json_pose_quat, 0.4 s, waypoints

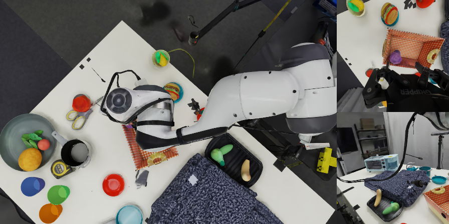R 550 -480 184, 2 1 -100, 32 95 2, 88. Camera 551 -309 1215, -10 -9 -99, -67 74 0
{"arm": {"position": [0.550, -0.480, 0.184], "rotation": [0.010, 0.161, 0.987, 0.009], "gripper": 0.088}}

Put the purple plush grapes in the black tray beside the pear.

{"arm": {"position": [0.563, -0.499, 0.182], "rotation": [-0.001, 0.152, 0.988, 0.002]}}
